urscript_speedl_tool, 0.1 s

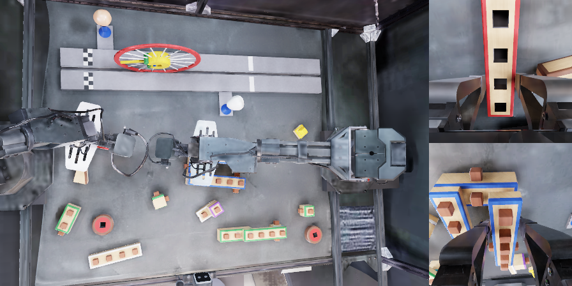R 204 810 24, 23 97 -2, 9 0 100, 31. L -103 848 66, 0 100 0, -18 0 -98, 31. Camera 870, 27 96 7, 96 -27 0

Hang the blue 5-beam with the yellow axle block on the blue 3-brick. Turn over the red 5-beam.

speedl(in_tool([0.003, -0.005, 0.000, 0.00, 0.00, 0.00]), a=5) # right
rq_move(255) # right
speedl(in_tool([0.000, 0.000, 0.000, 0.00, 0.00, 0.00]), a=5) # left
rq_move(255) # left
